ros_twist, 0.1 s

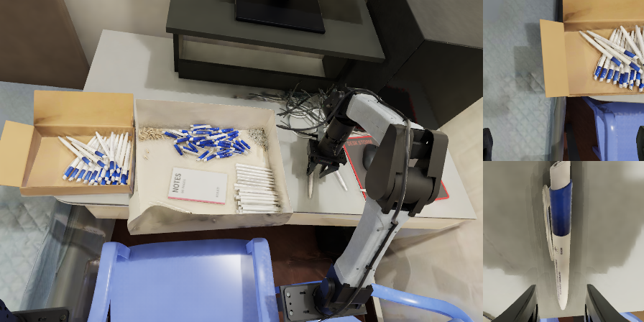R 329 -372 30, -29 9 -95, -26 -96 -1, 34. L 279 379 294, 46 -1 -89, -1 -100 1, 98. Camera 5 0 715, 46 -20 -87, -10 -98 18

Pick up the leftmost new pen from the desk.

right_twist: {linear: {x: -0.002, y: 0.004, z: -0.036}, angular: {x: 0.00, y: 0.00, z: 0.00}}
right_gripper: {position: 0.033}
left_twist: {linear: {x: 0.000, y: 0.000, z: 0.000}, angular: {x: 0.00, y: 0.00, z: 0.00}}
left_gripper: {position: 0.098}
